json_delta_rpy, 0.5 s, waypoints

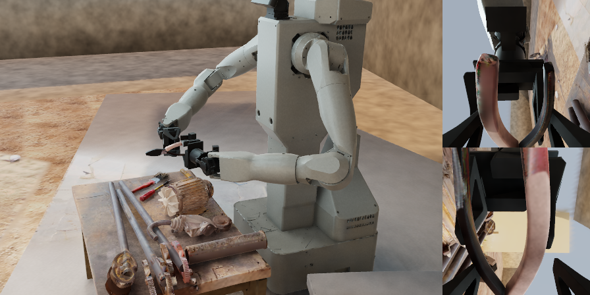R 510 -25 220, 9 100 -1, 0 1 100, 67. L 471 -14 212, 22 -98 -1, 1 1 -100, 58. Camera 959 1764 889, -32 -88 -34, -94 34 0

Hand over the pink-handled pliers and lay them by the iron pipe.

{"right": {"position": {"x": 6.6, "y": -42.4, "z": -5.9}, "rotation": {"roll": -7.0, "pitch": -3.0, "yaw": 2.8}, "grip": 0.78}, "left": {"position": {"x": -1.1, "y": 42.0, "z": 0.5}, "rotation": {"roll": 6.1, "pitch": 0.3, "yaw": 0.3}, "grip": 0.19}}
